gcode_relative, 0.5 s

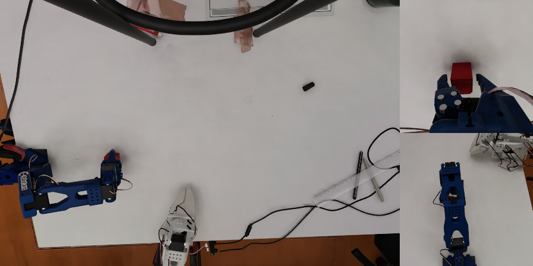R 208 17 25, -25 -1 -97, -10 -99 3, 44. Camera 448 295 758, 0 -26 -97, 100 -1 0

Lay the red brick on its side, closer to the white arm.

G91 G1 X0.8 Y-2.8 Z8.5 A0.0 B-0.9 C0.6 S0.0
